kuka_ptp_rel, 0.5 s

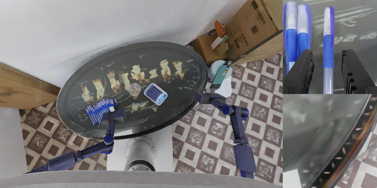R joints -95 77 100 -102 21 46 -10, 427 -436 74, 50 -2 -86, 0 -100 2, 81. L joints 75 86 -24 -65 59 57 -115, 316 186 43, 68 6 -73, 24 -96 14, 19. Base. Head 0 76. Camera 217 0 932, 22 0 -97, 2 -100 0

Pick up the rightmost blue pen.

R: GRIP(81.5)
L: PTP_REL {A1 -0.56, A2 0.47, A3 0.49, A4 1.98, A5 1.05, A6 -0.29, A7 -1.87}
L: GRIP(19.2)
